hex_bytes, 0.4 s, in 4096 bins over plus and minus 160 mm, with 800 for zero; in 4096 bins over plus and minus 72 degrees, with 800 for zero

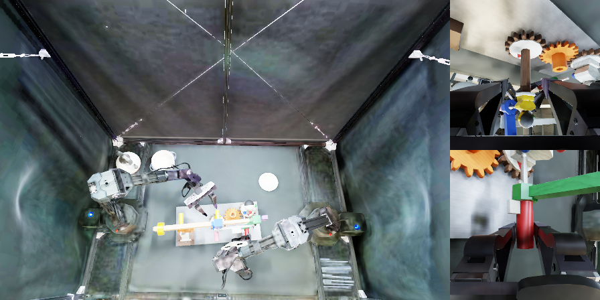R 123 1194 156, 58 62 52, 70 -71 8, 19. L -43 1147 265, 45 71 -54, 77 1 64, 43. Camera 1256, 2 90 45, 100 -2 0

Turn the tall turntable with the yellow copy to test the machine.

7E97ED7EB8058137F8FFF7FC7FA7FC7FF800805474
